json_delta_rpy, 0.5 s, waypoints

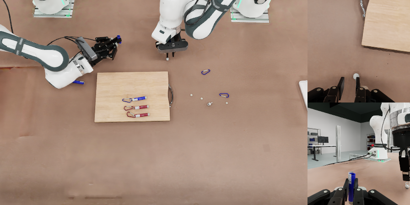R 256 -146 88, -64 77 0, 77 64 0, 13. L 302 97 43, 12 3 -99, 13 -99 -1, 25. Camera 872 23 1030, -32 0 -95, -1 100 0

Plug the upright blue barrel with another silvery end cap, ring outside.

{"right": {"position": {"x": 0.0, "y": 0.1, "z": 0.0}, "rotation": {"roll": 0.0, "pitch": 0.1, "yaw": 0.0}, "grip": 0.00}, "left": {"position": {"x": 3.1, "y": -11.5, "z": -10.7}, "rotation": {"roll": -1.0, "pitch": 1.4, "yaw": 0.5}}}
